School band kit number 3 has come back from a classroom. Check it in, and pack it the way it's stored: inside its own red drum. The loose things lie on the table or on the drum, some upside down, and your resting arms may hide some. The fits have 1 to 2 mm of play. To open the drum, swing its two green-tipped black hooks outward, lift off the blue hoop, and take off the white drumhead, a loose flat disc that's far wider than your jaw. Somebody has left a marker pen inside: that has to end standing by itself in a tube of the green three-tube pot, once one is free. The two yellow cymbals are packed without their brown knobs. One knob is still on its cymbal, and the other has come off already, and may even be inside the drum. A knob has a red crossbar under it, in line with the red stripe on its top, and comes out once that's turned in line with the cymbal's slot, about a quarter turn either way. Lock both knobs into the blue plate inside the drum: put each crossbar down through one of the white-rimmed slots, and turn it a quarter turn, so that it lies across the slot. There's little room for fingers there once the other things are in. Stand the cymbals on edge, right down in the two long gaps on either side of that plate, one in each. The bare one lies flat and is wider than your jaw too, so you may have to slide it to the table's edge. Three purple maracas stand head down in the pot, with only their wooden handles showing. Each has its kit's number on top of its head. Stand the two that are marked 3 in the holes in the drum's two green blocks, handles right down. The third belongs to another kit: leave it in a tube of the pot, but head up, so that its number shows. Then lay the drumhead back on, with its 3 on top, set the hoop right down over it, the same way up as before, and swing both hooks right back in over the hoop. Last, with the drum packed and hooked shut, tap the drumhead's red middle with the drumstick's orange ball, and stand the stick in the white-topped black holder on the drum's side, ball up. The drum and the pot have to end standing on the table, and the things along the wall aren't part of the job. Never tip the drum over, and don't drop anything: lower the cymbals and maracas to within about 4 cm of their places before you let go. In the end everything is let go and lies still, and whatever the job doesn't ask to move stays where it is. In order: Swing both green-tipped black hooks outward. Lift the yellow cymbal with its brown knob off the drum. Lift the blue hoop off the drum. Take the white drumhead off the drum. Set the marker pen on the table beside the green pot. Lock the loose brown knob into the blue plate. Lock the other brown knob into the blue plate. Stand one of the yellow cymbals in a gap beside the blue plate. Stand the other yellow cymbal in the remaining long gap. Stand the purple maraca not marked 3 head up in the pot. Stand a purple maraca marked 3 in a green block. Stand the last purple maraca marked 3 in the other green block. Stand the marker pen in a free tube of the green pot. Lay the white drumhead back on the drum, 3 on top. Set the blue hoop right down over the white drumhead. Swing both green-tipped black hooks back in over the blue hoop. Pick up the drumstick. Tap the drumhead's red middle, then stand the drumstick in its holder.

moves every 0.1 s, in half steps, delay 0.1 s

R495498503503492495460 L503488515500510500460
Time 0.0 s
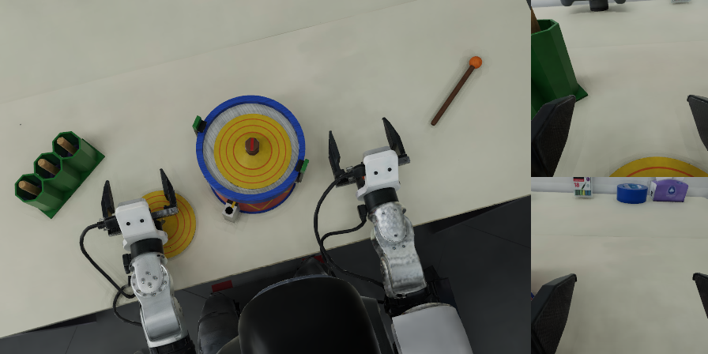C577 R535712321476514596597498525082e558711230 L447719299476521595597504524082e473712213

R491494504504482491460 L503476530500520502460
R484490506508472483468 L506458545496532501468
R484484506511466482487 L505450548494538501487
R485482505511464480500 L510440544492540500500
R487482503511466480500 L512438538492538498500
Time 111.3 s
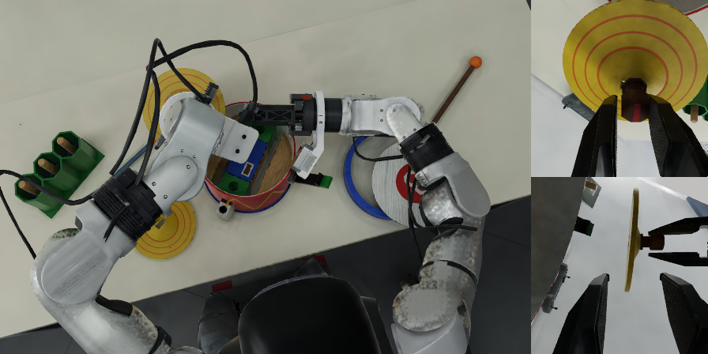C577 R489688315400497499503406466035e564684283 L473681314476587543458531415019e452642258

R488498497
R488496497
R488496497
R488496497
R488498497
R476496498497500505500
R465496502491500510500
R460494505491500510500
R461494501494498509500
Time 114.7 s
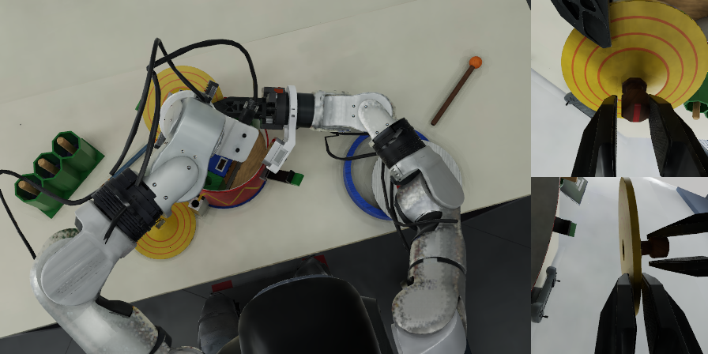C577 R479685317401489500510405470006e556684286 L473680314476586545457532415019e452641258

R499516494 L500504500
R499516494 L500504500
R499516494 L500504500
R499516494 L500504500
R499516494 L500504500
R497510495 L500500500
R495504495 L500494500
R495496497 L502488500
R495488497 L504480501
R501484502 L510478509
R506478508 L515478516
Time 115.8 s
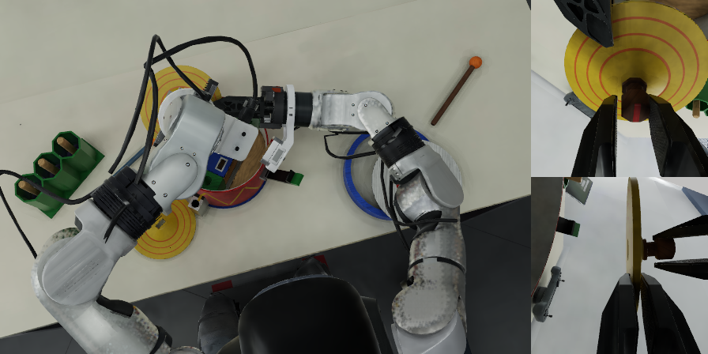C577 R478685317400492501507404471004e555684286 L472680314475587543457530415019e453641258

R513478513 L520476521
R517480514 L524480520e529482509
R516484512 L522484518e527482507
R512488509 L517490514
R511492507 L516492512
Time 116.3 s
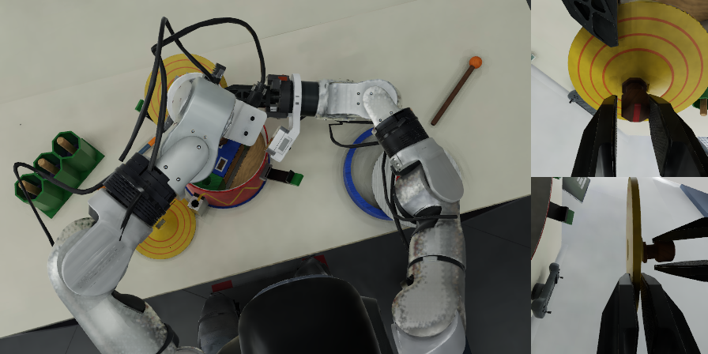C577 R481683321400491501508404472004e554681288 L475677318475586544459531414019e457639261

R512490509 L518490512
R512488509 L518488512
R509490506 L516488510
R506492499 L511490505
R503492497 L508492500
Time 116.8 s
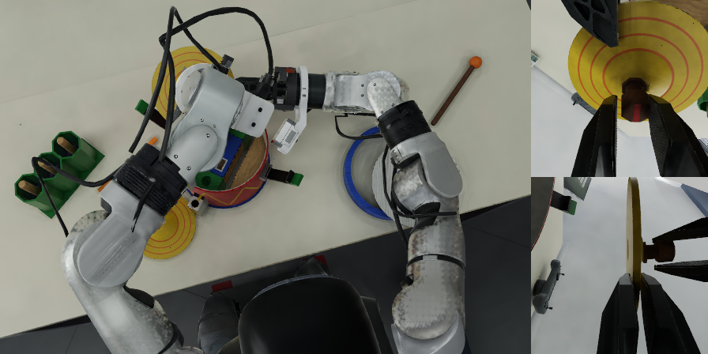C577 R483683323400491501508404473004e553678289 L477677321475586544458531415019e460640262

R501492496 L506492499
R501492496 L506492499
R501492496 L506492499
R499492496 L506492499
R499494496 L504494499
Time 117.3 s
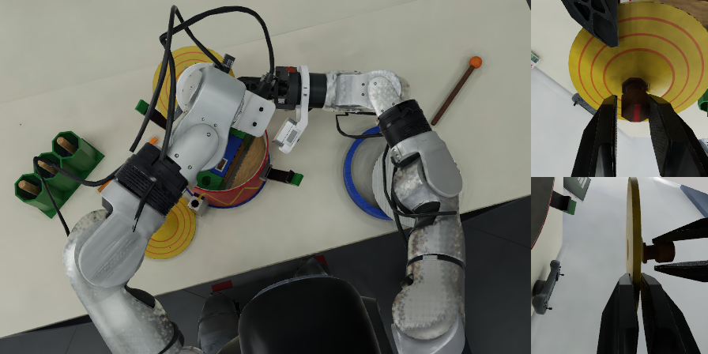C577 R483683323400491500508404473004e553678289 L478677321475586544458531415019e461639262

R499494498 L504496501
R499496498 L504496501
R499496498 L504498501
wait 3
L502500500500510502490
L502500500499520506490
L502500500498534510490
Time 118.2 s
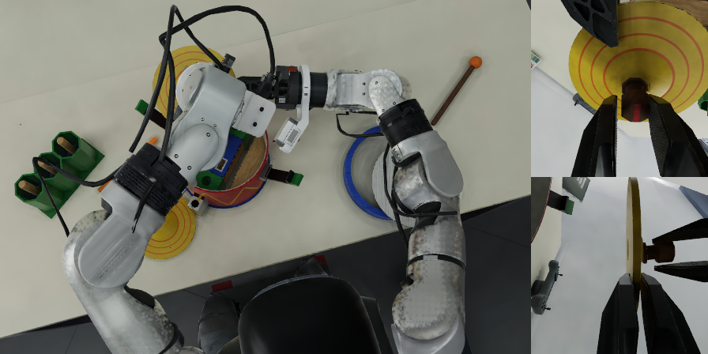C577 R483682323400491500509404472004e553678289 L478676321476587544457531415019e460639262

L502500500497542514490
L502502500496546516490
L502504500496546516490
L503504503497546514490
L503504503497548514490
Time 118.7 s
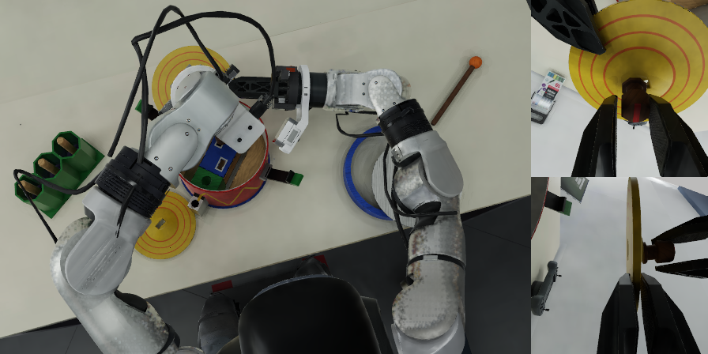C577 R483682323400490500509404472004e553678289 L477676320481586548431523431019e458639261

L503504503495548513490
L504504501495546513490
L501504502495546511490
L504504501497546512490
L504504501497546512490
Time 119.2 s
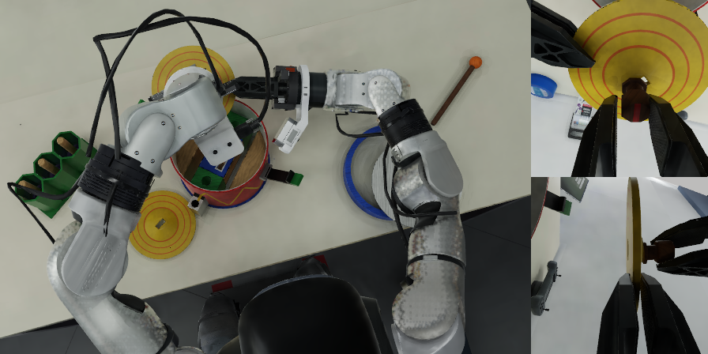C577 R483682323400490500509404472004e553678289 L477676320488586550410512458019e457639260

L504504501495544511490
L506504501495546511490
L506504501495546511490
L506506499495544511490
L506504499494544509490
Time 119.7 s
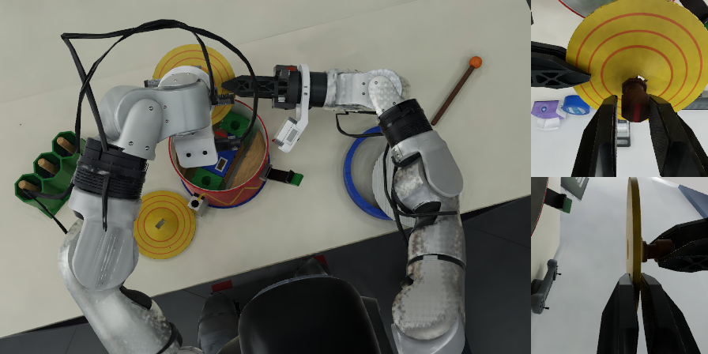C577 R483682323400490500509404472004e553678289 L476676320496587550401501490019e460640262

L507504498494538507490
L505502497494534507490
L504502499497520503490
L504502501500510500490
L506502501
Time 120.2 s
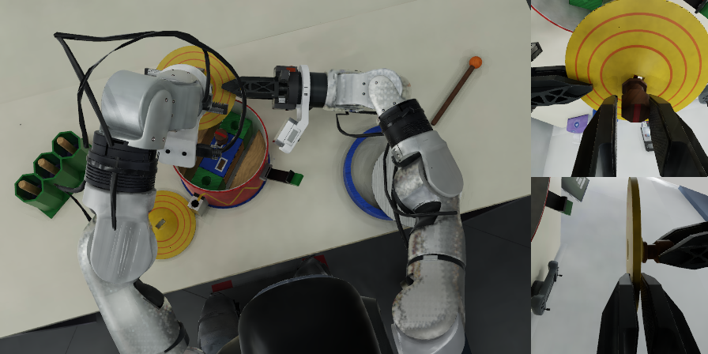C577 R483682323400491500509404472004e553678289 L476676319501588547401494513019e464639264

L508504502
L505504503
L507504504
L505504503
L506502501
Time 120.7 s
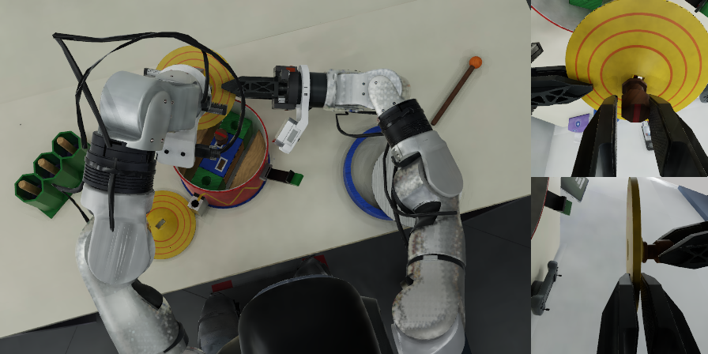C577 R483682323400490500509404472004e553678289 L476676319502588547401495514019e464639264

L504502501
L504502501
L504502501
L504502501
L504502499
L504502499
L504502499
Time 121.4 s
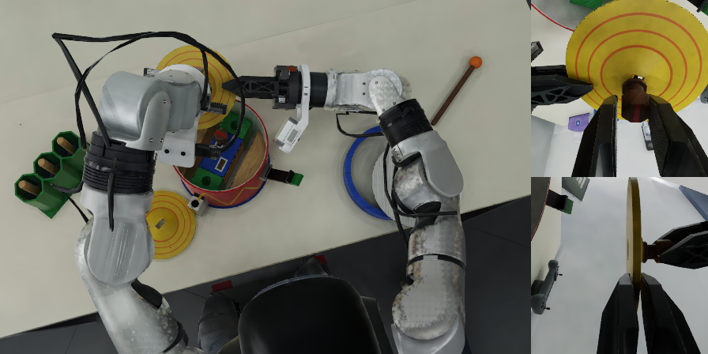C577 R483682323400491500509404472004e553678289 L476676320502588548401495514019e464639264

L504502501
L504502499
L504502501
L505500497499508504490
L505498495499516506490
L504496493498528510490
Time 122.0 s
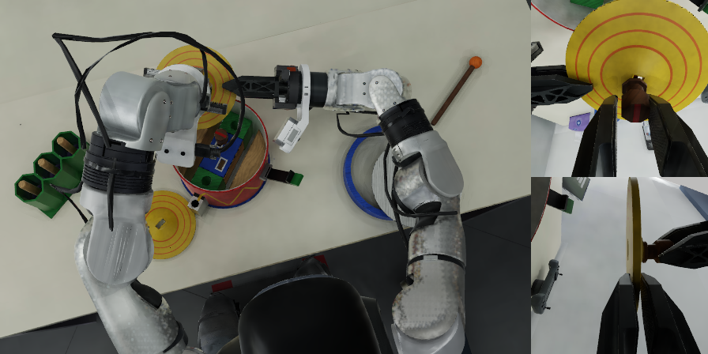C577 R483682323400491500509404472004e553678289 L476676320503588548401495515019e464639264

L504494493497536514490
L505494495496540516490
L505496497496544516490
R499502504 L506496499497540514490
R499502504 L506496499499536512490
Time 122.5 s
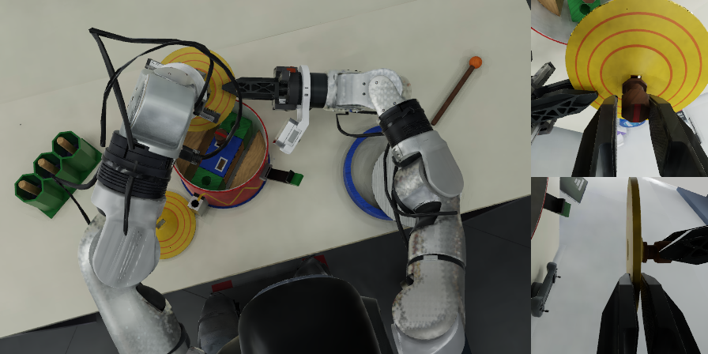C577 R483681323401490499510404472004e553678289 L476676319507590544409488539019e465637263

R501502504 L506496499500520508490
R501502506 L507498498501508502490e506486493
R501502504 L508496500501490496490e509490496
R501504506 L508498502502478490490
R501504506 L510496502503472488490
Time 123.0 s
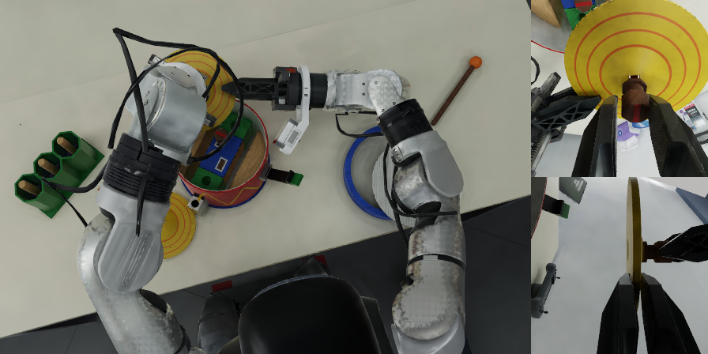C577 R483681322401490498510404472004e553678289 L476676319507590543412485545019e466635262

R501502506 L510494502503472486490
R501504506 L508496502502486492490
R501504504 L508496500501500496490
R501504504 L509494498500512500490
R501504504 L507492498500516502490
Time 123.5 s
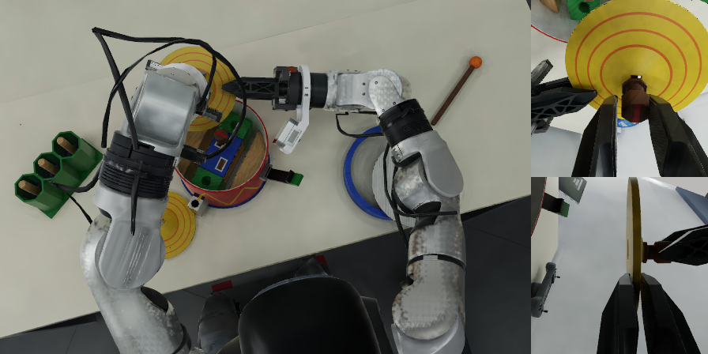C577 R483681322401490499510404472004e553678289 L476675319505589545406488533019e466636262

R501504506 L507488498501512502490
R501504506 L509486498502508500490
R501506506 L508488500e510486492
R502508507 L508492500e510488494
R502508507499504496496 L510494500
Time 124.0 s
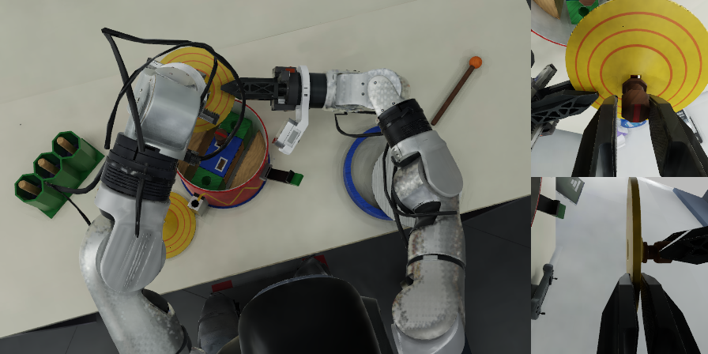C577 R483680322401488498512405472004e553678289 L476675318505590544409487538019e467635262

R502510507499504496496 L510494500
R502508507 L510492500
R502508509 L510492500
R502508509 L510492500
R502508509 L510492500
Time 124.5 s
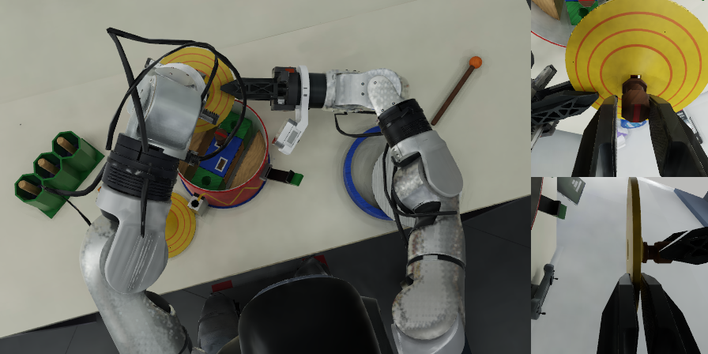C577 R483681322401489498511405472004e553678289 L475675318505590544409487538019e467634261

R502508507 L510492500
R502508509501504496496 L510492500
R501508506 L510492500
R502508507 L510492500
R502508507 L510492500
R502508507 L510498500502502499490
R502508507 L510502502
R502508507 L510506500502502500490
R502508507 L510508500
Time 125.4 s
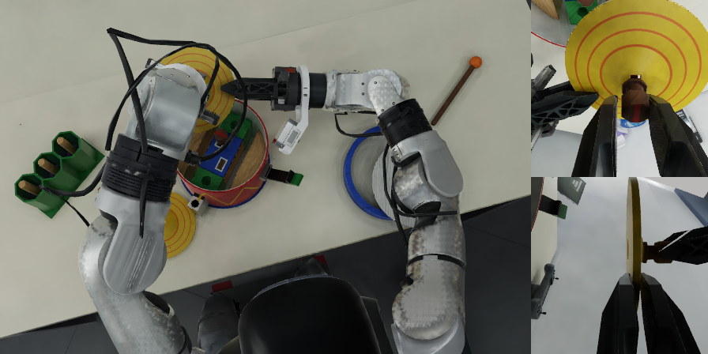C577 R483681322401489498511405472004e553678289 L476675318505589544409486538019e467634261

R502506507 L511504498500500498490
R501504506 L511500497501496496490
R501502506 L511498498501488494490
R502502507 L512496501502482490490
R502504507 L510496500500482490490
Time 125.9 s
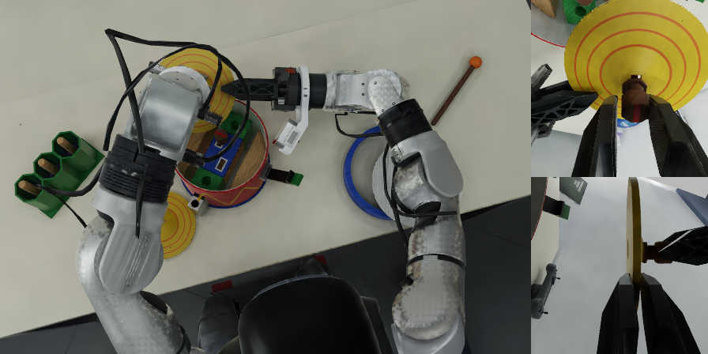C577 R483681322401490498510404472004e553678289 L476676318502589546407485533019e466634261

R501504506 L510498500502486490490
R501504506 L508498500501498496490
R502504507 L509498498499510498490e506490493
R502504507 L508498500497526505490e515488495
R502504507 L508498502496536509490
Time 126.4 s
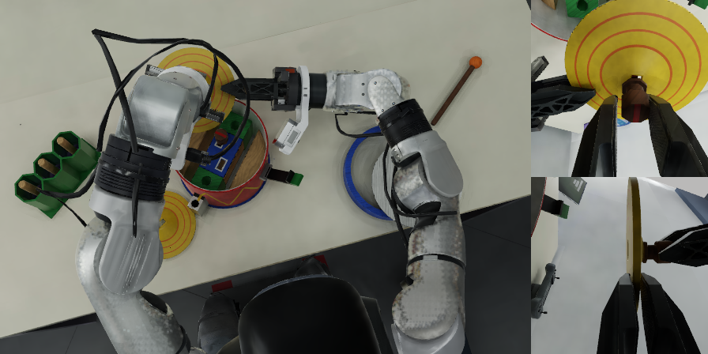C577 R483681322401489498511405472004e553678289 L476675318502589546405488528019e466634261

R501506506 L508500502495538511490
R501504506 L510498502497536512490
R501504506 L509498498499524506490
R502504507 L509498496500514502490
R502502507 L509498496501498496490
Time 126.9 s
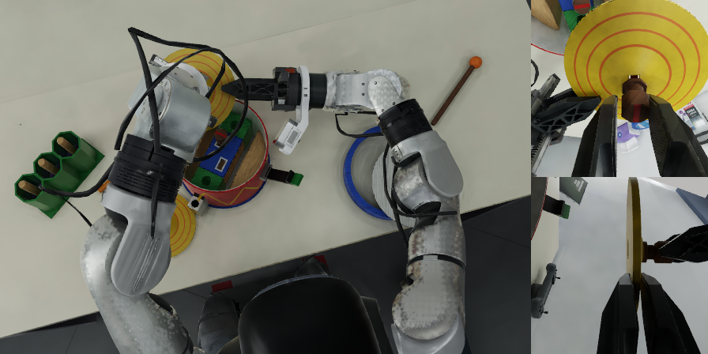C577 R483681322401490498510404472004e553678289 L475676318506590543414483548019e468633261

R502502507 L509496498501488494490
R500502508 L511492498502482490490
R500502508 L510490500502484490490
R502504509 L512490501502490492490
R502504511500506498496 L511488498501496494490
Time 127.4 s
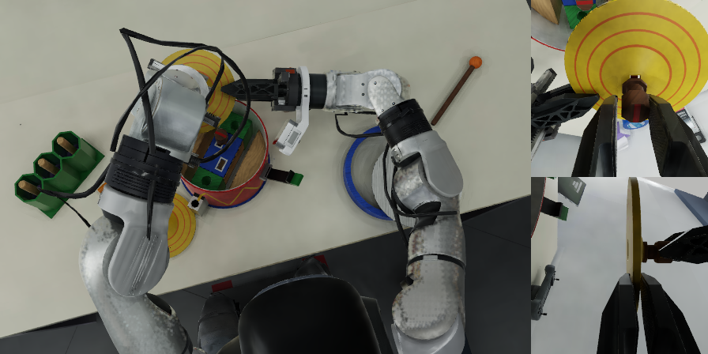C577 R483681322401489497511404473004e553678289 L476675318504590544410484540019e467633261

R502506511500506498496 L511490498
R502506509500506498496 L510492500
R502506509 L512492501
R502506509 L512492501
R504506509 L512492501
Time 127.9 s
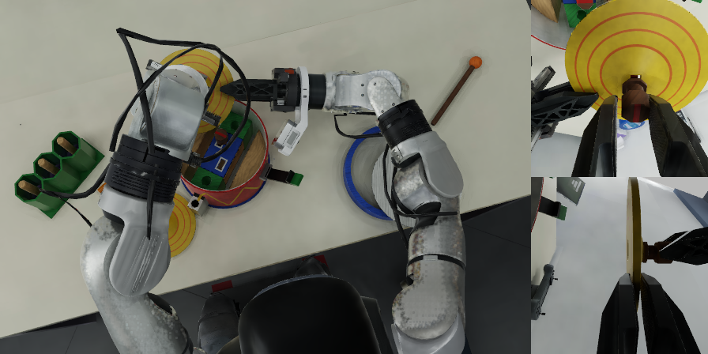C577 R483681322401489498511405472004e553678289 L475675318503590544409485537019e468633261

R504506509 L512492501
R504506509 L513492499
R502508509 L512492501
R504508509 L512492501
R503508511 L512492501
R503506511 L512492501
R504508509 L512494501
R502508509499504496496 L512494501
R502508509 L513494499
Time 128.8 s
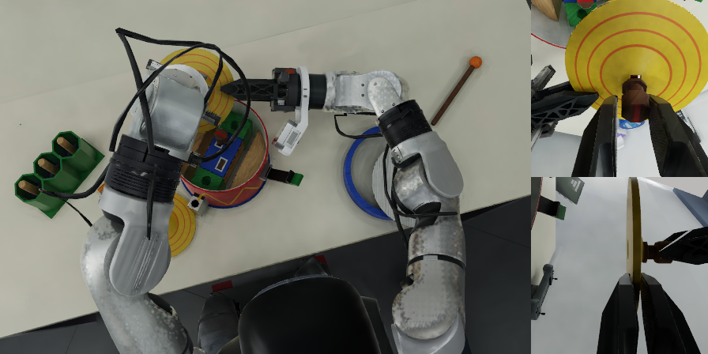C577 R483681322401488498512405472004e553678289 L476675318503590544408485537019e468633261

R502508509499504496496 L512498501
R502508509 L512504501
R502508511501504496496 L510506500502502499490
R502506511 L510508500
R502504509 L511504498500500498490
R502502509 L511502497501498496490
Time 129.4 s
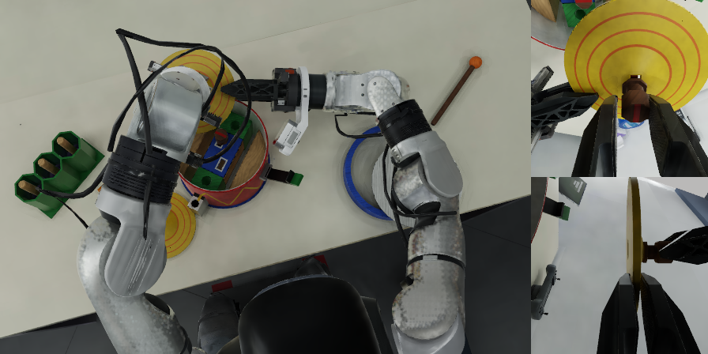C577 R483682322401490498510404473004e553678289 L476676318502589545409484537019e467633261

R502500509 L511498497502488492490
R502500509 L513496499503480488490
R502500509 L512496501501474486490
R502500509 L514496501502470484490
R502500509 L510496500503478486490
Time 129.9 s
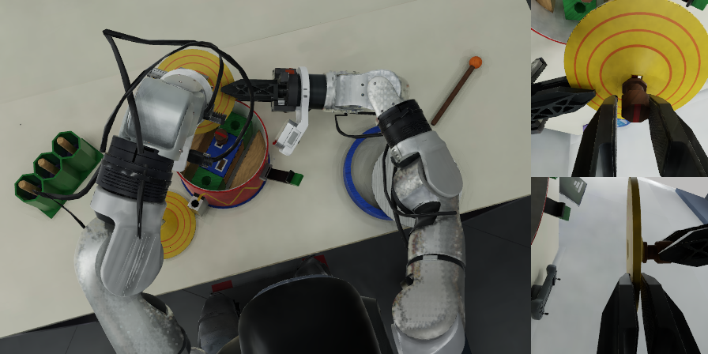C577 R483682322401490498510404473004e553678289 L476676318499588547404486524019e466634261

R500502508 L509498498503486488490
R501502506 L509498496499504496490
R500502508 L507500496498516501490e507492496
R501502506 L507498496496532507490
R501502506 L509498498495540511490
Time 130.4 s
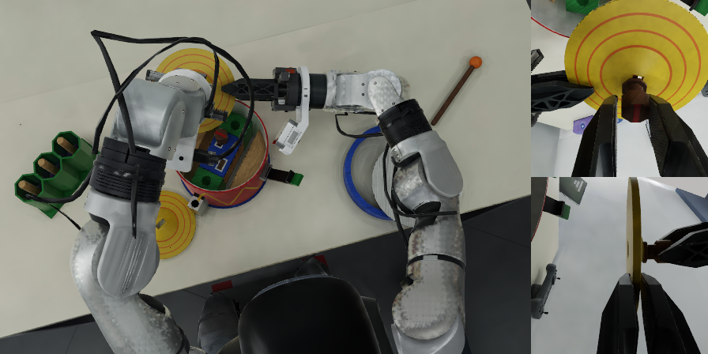C577 R483681322401490498511404473004e553678289 L476676318500588548403489521019e465634260

R500502508 L510498500492544515490
R502500509 L512496503494546515490
R502500509 L512496501495544511490
R500500508 L512496501495542511490
R501500506 L511496498498532508490
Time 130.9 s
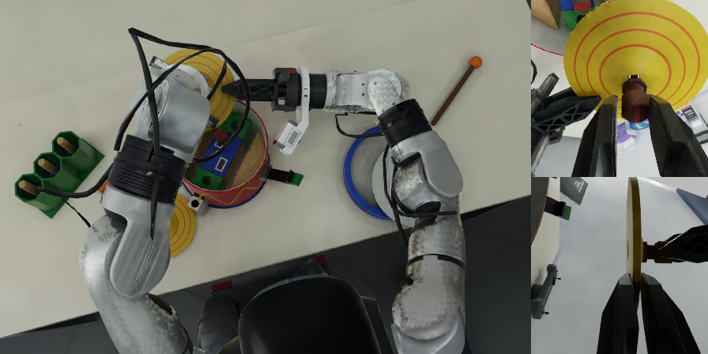C577 R483682322401490498510404473004e553678289 L476676318505590543414482548019e467633261

R500500508 L509496496499524506490
R500500508 L510498494500506498490
R502502509 L509498496501492494490
R502500511 L511496498503478488490
R502500511 L512494501503470486490
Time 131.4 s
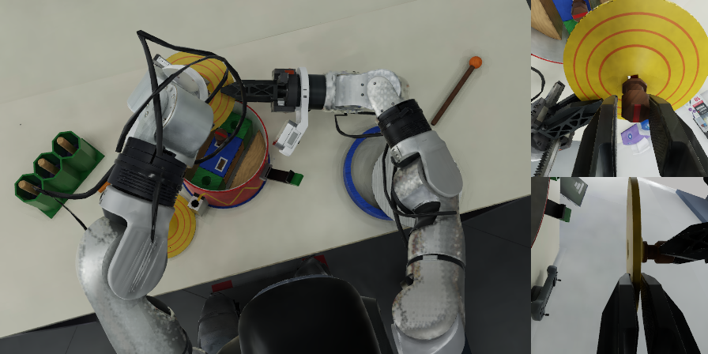C577 R483682322401490497510404473004e553678289 L475676318505591542418480553019e467632260

R502500511 L512492501503474486490
R502502511 L514492501503480488490
R502502509 L515490499502490490490
R502502511 L513488499502496492490
R502504511500506498496 L513490499
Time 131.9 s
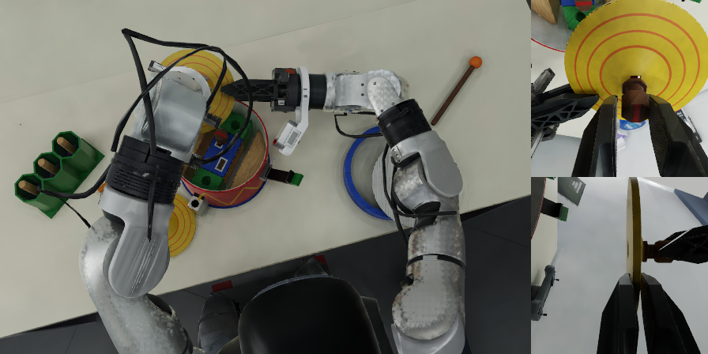C577 R483681322401489497511404473004e553678289 L476675318502590544409483538019e467633261

R502504511500506498496 L513490499
R502504511500506498496 L513492499
R502504511 L515492499
R503506511 L515492499
R504506509 L515492499
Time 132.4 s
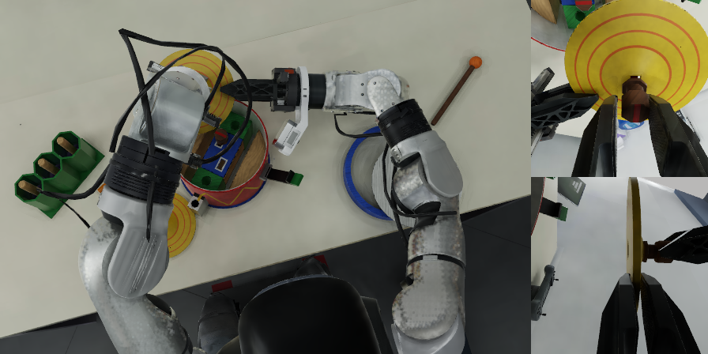C577 R483681322401489497511405472004e553678289 L475675317502590545409483537019e467633260

R504506509 L515492499
R502506511 L515492499
R502504511 L515492499
R503506511 L515492499
R503506511 L515492499
R503506511 L515492499
R503506511 L515492499
R502506511 L514498501
R502506511 L514502501
R503506511 L514504501
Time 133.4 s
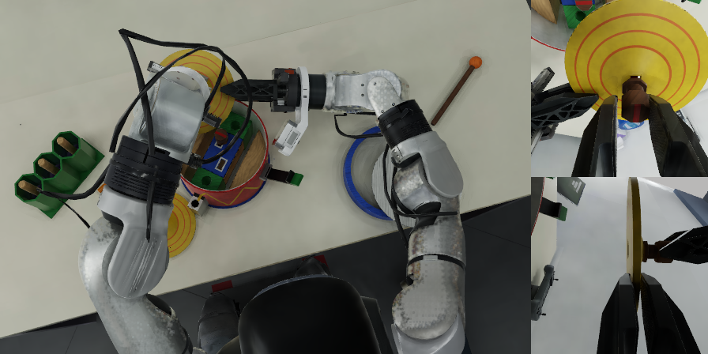C577 R483681322401489498511405472004e553678289 L475675317502589545409483537019e467633260

R503504511 L514508501501504494490
R502504509 L513504499501500494490
R502502509 L514502495499498494490
R502500509 L514498495500486490490
R502500509 L515498497501478486490
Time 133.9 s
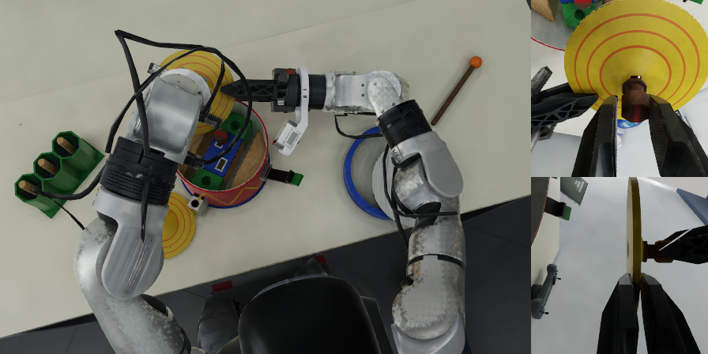C577 R483682322401490498510404472004e553678289 L476676318501589546408483535019e466633260

R502500509 L516496500502468482490
R502502509 L516496502505462481490
R502500509 L516496502505464481490
R502502509 L515498499504470482490
R502504507 L511500497501486488490
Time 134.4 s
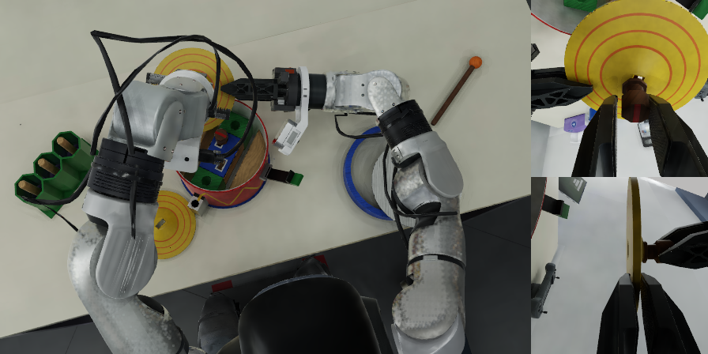C577 R483681322401490499510405472004e553678289 L476676318496587549401490510019e464634260

R502502507 L510500492500496492490
R501502504 L510500492496516501490
R501502504 L510500492495528505490
R501500506 L510498494493540511490
R502500509 L511496497493544511490
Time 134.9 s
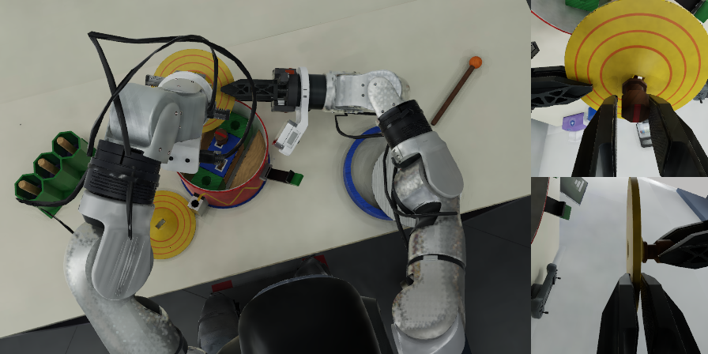C577 R483682322401490498510404472004e553678289 L476676318498587549401491513019e464634260

R502502509 L513498499493548513490
R502502509 L513498499493548513490
R502502509 L513498499493548513490
R502502509 L512496501494548515490
R502502509 L512498501495548513490
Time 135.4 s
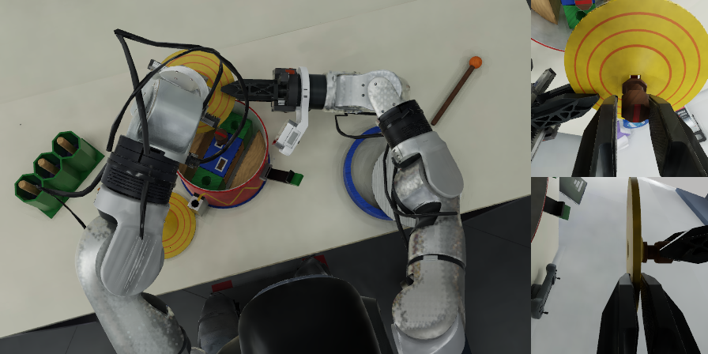C577 R483682322401490498510404472004e553678289 L475676318504590544412483544019e466634261

R502502509 L514498501495548513490
R500502508 L513498499496540509490
R501502506 L513498497498532508490
R502502509 L512498495500514502490
R502500509 L512498493500500498490e504488491
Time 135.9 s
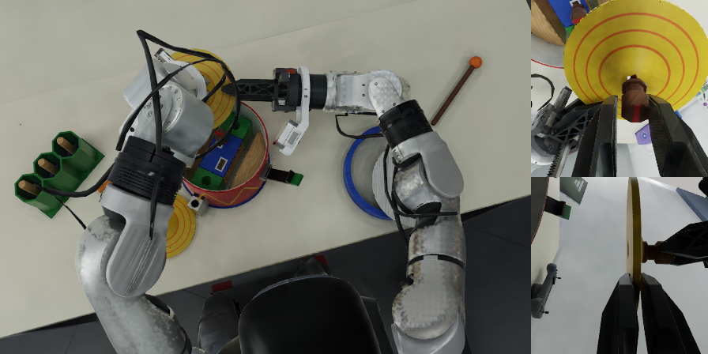C577 R483682322401490498510404473004e553678289 L475676318508592540427478565019e467633260

R502500509 L512498495502484490490e508490494
R502500511 L511498497503472486490
R500502510 L513500499502464482490
R502500511 L514496501504462482490
R502500511 L514492501504470484490
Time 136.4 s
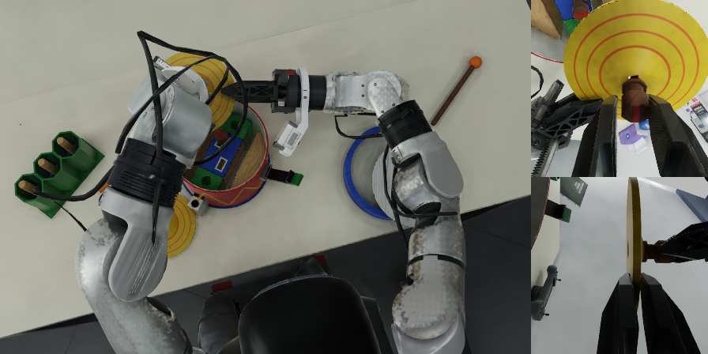C577 R483682321401490498510404473004e553678289 L475676317504590543416480550019e467632260

R502500511 L515490499503478486490
R502500511 L515488497502490490490
R502502511 L515488497501496494490
R502504511 L515490497
R502504511 L515492499
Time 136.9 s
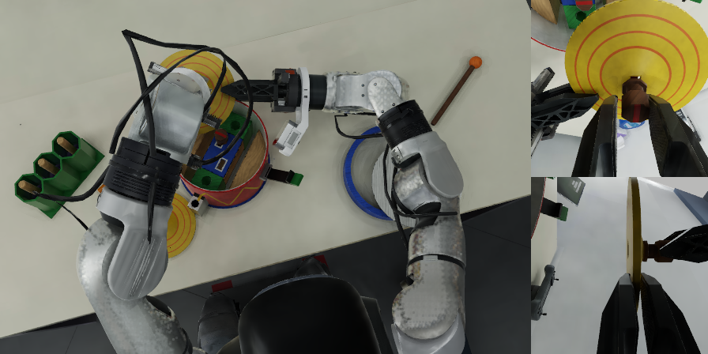C577 R483681321401489498512404473004e553678289 L476675317502589545409483538019e467632260

R502504511501504496496 L515492499501502494490
R502504511501504496496 L515492499501504494490
R502506511501506496496 L515492499501504494490
R502506511501506496496 L515494499
R502506511501506496496 L515494499
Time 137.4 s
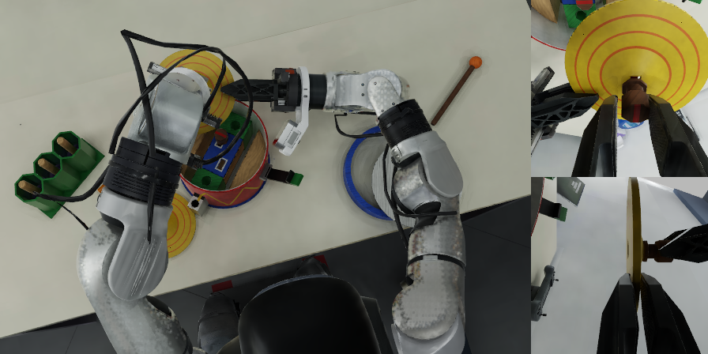C577 R483681321401489497511404473004e553678289 L476675317502589545409483537019e467632260

R502506511 L515494499
R502506511 L515494499
R502506511 L515494499
R502506511 L515494499
R502506511 L515494499
R502506511 L515494499
R502506511 L515494499500504498490
R502506511 L512496501
R502506511 L510498502501502502490
R502506511 L507500504503502503490
R502506511 L505502505503502505490
